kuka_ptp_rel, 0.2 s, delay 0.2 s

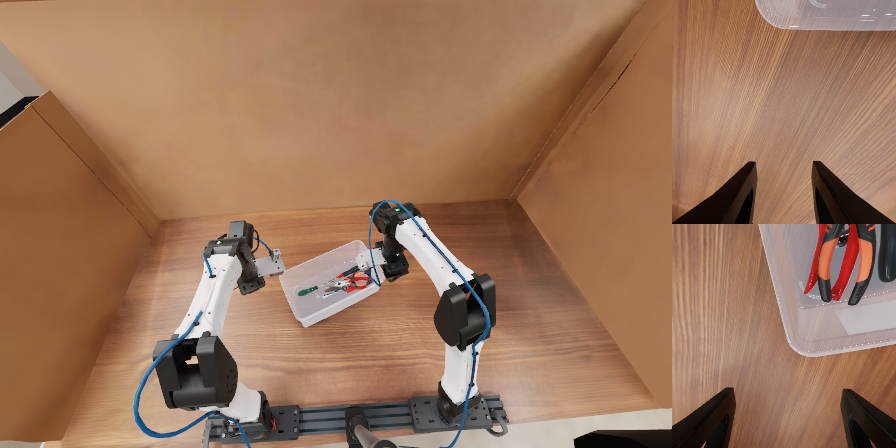R joints 19 113 107 -85 0 -82, 349 -130 163, -3 -1 -100, 98 19 -3, 60. L joints 1 94 82 -67 -6 69, 335 276 168, 19 9 -98, -90 -38 -21, 33. Camera -48 27 900, 63 -1 -78, -5 -100 -3

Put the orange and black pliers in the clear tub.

R: PTP_REL {A1 0.06, A2 0.02, A3 -0.02, A4 -0.12, A5 -0.04, A6 0.04}
R: GRIP(61.6)
L: GRIP(33.9)
